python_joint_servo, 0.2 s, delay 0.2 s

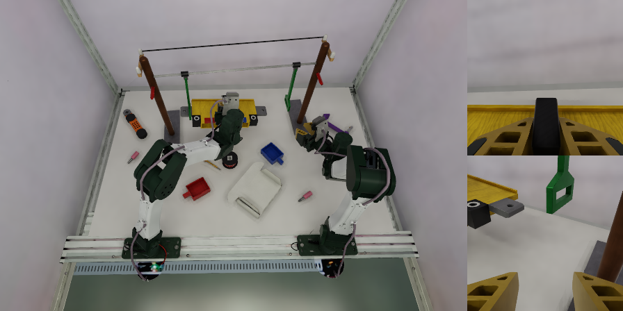R joints -9 104 31 64 -43 -5, 417 -256 120, 82 57 -12, 57 -82 -1, 37. L joints -41 117 76 27 -47 -2, 492 39 184, 98 12 -17, 10 -99 -14, 16. Camera -172 10 950, 50 0 -87, -1 -100 -1
right.servo_j([-0.154, 1.807, 0.534, 1.118, -0.755, -0.095])
right.gripper.move(0.037)
left.servo_j([-0.716, 2.049, 1.328, 0.472, -0.825, -0.043])
left.gripper.move(0.016)

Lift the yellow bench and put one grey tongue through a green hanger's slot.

left.servo_j([-0.706, 2.016, 1.321, 0.418, -0.799, -0.125])
left.gripper.move(0.000)
